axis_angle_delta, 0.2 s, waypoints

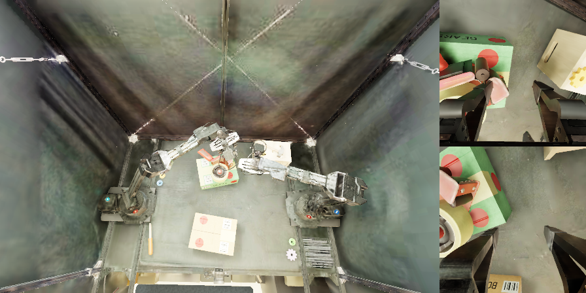R 164 -143 189, 24 10 -96, -16 -98 -14, 53. L 275 -38 201, -1 -29 -96, 35 -90 27, 52. Camera -175 8 1137, 44 0 -90, 2 -100 1

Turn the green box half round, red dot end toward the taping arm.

right position: -1.3 3.9 0.6; rotation: 0.03 -0.08 1.00 0.8; gripper: 5.4
left position: 2.4 -0.9 -1.6; rotation: -0.32 -0.18 -0.93 5.9; gripper: 5.3
